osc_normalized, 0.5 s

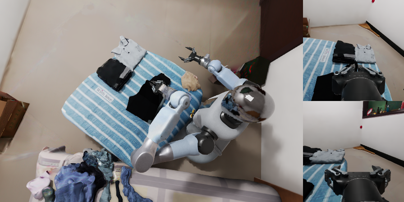R 506 -318 161, 96 12 -25, 13 -99 0, 103. L 466 116 395, 75 -6 -66, 8 -98 18, 10. Camera 238 373 1414, 13 -16 -98, -74 -67 1

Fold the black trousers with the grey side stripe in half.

[0.000, 0.000, 0.000, 0.000, 0.000, 0.000, -1.00, 0.008, -0.280, -0.282, 0.008, -0.001, 0.004, 1.00]
